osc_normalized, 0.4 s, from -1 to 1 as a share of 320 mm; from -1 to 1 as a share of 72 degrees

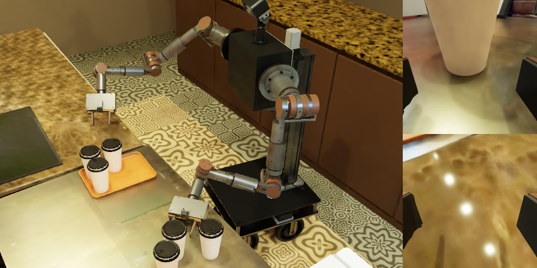R 807 -233 94, 23 66 -71, 95 -32 1, 72. L 672 557 38, 60 77 -19, 79 -62 -1, 71. Base. Camera 1064 1733 1338, -31 -77 -56, -93 37 0

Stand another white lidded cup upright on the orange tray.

[0.000, 0.000, 0.000, 0.000, 0.000, 0.000, -1.00, 0.012, 0.028, -0.007, -0.001, -0.004, 0.010, -0.99, 0.000, 0.000, 0.000]
